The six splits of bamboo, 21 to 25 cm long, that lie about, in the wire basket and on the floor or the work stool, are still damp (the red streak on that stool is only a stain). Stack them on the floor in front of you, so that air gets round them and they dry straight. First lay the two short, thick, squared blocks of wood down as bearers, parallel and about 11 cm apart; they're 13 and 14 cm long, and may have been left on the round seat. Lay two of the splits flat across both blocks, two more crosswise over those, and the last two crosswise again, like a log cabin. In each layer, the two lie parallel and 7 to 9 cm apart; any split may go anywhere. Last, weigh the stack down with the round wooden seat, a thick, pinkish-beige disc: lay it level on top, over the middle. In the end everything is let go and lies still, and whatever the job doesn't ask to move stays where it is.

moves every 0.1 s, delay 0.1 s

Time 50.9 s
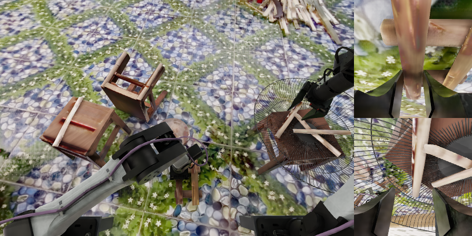C561 R621643331492599508575511434057 L504711278501600501600499501030

R503502502 L497499497
R504504502500501501500 L498499498
R505504503
R506503505
R506500506
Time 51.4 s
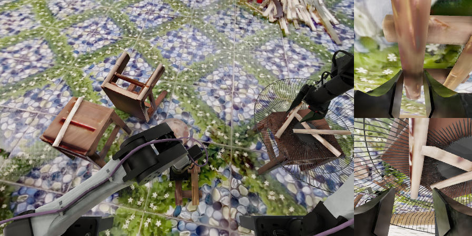C561 R621646330491599506575511434057 L503711277499600499600501502030

R506498507502502500500
R506496508503502499500
R506495508503502499500
R506495508503501499500
R505495508503501499500
R505495507503501500500
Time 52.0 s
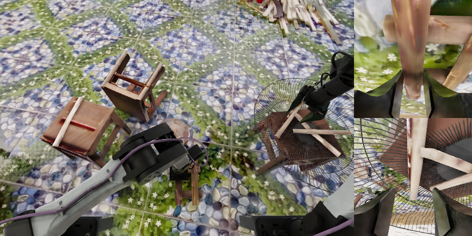C561 R621646330491599506574511434057 L503711277499600499600501502030

R503497505
R502498502
hold
hold
hold
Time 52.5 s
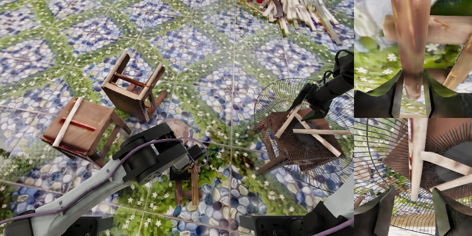C561 R622645331491599508574512434057 L503711277499600499600501502030

R499508500 L498502499
R499515501 L495505497
R499521501 L495504497
R499522500 L496504497
R498519499 L496504497
R498514499 L496504497
R497512498 L496504497
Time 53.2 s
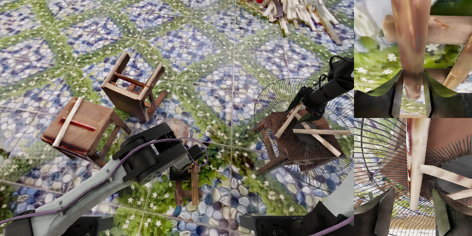C561 R623651332491599509574513434057 L503711277499600499600501502030

R497513496 L496504497
R496515495 L495504497
R495514494 L495504497
R495514493 L497503498
R495513493 L498502499
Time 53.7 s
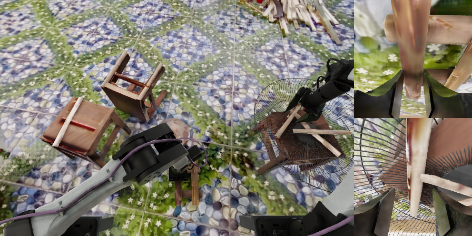C561 R623654334491599510574513434057 L502712276499600500600501502030

R495511493
R494510492497500501500
R494508492497500501500
R494507492497500501500
R494507492497500501500
R494507492497500501500
R495507492
